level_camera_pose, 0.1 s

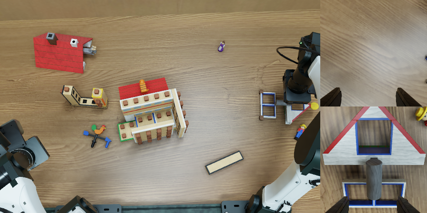R 420 805 324, 17 99 -1, -12 1 -99, 42. L -346 733 132, -22 91 36, 84 -1 54, 46. Camera 906, 0 94 34, 100 0 0
R605701331517599499488501401042 L413683283478591536584499554046

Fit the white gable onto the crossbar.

R606702331517598498488500401041 L413683283478591535584500554046
